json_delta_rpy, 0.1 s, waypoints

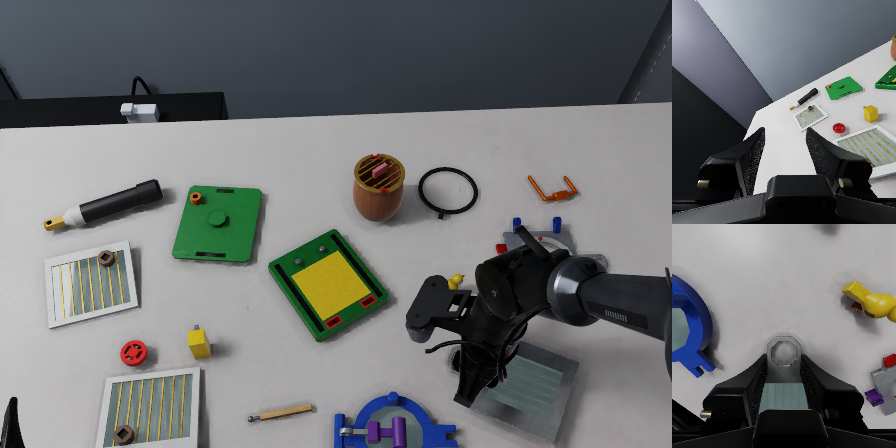R 272 -180 14, 1 1 -100, 84 -54 0, 42. L 184 334 189, 96 17 -21, 3 -84 -54, 54. Camera -8 16 719, 59 -4 -81, -6 -100 0

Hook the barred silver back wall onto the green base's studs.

{"right": {"position": {"x": -0.8, "y": 0.0, "z": 17.9}, "rotation": {"roll": -0.2, "pitch": 0.0, "yaw": -0.3}, "grip": 0.00}, "left": {"position": {"x": 19.7, "y": -20.2, "z": 48.6}, "rotation": {"roll": 9.7, "pitch": -3.0, "yaw": -7.9}, "grip": 0.23}}
